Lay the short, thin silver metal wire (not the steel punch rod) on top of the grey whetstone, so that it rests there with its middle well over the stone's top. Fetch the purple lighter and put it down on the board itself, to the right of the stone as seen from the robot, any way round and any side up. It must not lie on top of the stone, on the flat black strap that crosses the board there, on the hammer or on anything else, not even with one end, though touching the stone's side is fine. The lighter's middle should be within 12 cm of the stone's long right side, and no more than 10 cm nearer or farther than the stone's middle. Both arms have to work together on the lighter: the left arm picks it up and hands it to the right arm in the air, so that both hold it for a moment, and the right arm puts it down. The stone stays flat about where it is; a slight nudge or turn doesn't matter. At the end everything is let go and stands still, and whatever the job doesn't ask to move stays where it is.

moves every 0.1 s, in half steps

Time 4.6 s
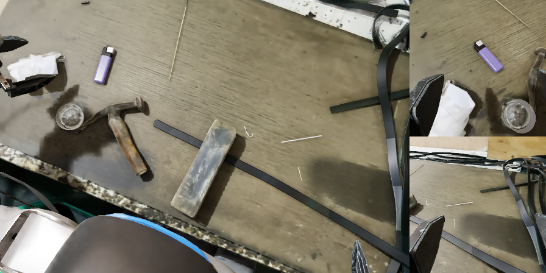C578 R566632240499525597600506500083e528640187 L430639315565559548563494422082e412625252

L503502501497498503494
L505506503493494504494
L513512506485488511492
L518516509480484517494e490468514
L521520512473480521492e492460526
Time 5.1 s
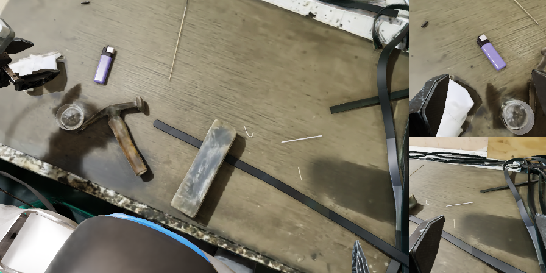C578 R566632240499525597600506500083e528640187 L431641316556568547569492428071e412622254

L527522510468480519494
L527526510468476519492
L523530507467476521494
L520532504466476524492
L518532503464476524494
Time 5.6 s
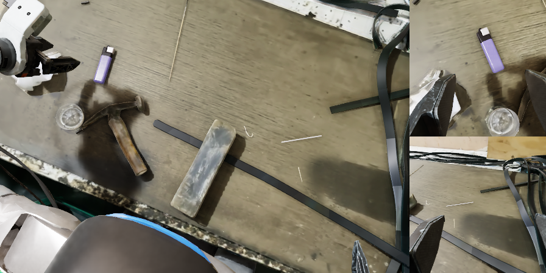C578 R566632240499525597600506500083e528640187 L438645320539584538580489441059e415615265

L513536502464474524491
L511540501462472525494
L517538494461474521492
L522544491458474520494
L513546489459474522491
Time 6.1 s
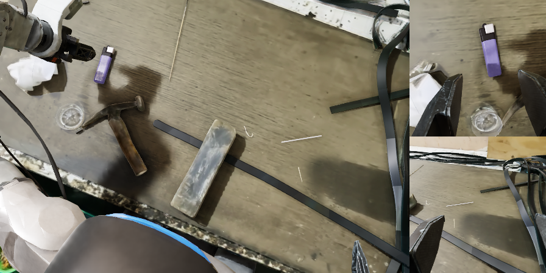C578 R566632240499525597600506500083e528640187 L444649323518596523591493459046e423604277

L507542489463476521494
L503534491470482516500
L501524496477484514500
L502516499483486514500
L507512502485486511500
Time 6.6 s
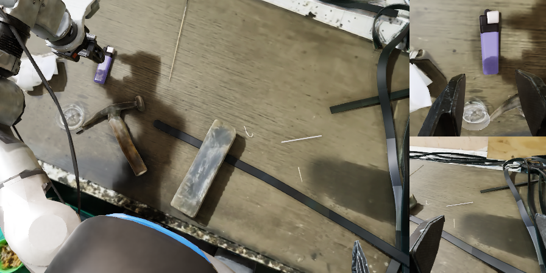C578 R566632240499525597600506500083e528640187 L446655322505600506595497470042e434600285

L506508504489488510500
L504506505490490509500
L498502507491490511500
L498498507494494508500
L492494507500496506500
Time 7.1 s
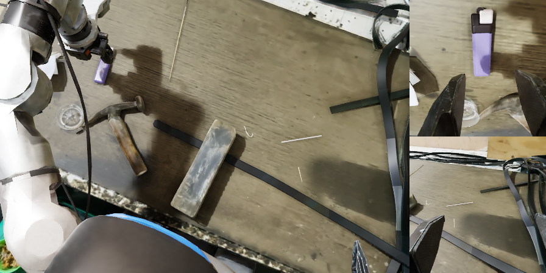C578 R566632240499525597600506500083e528640187 L448657322501600497597498476042e443599289

L490492508
L499492509
L501492508
L501492508
L498494507
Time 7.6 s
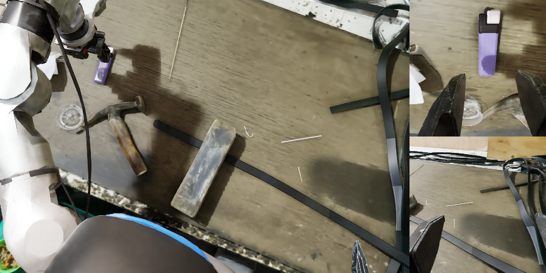C578 R566632240499525597600506500083e528640187 L447657323500600498597499477042e443598289

L499496504
L501496502
hold
L504498501
hold
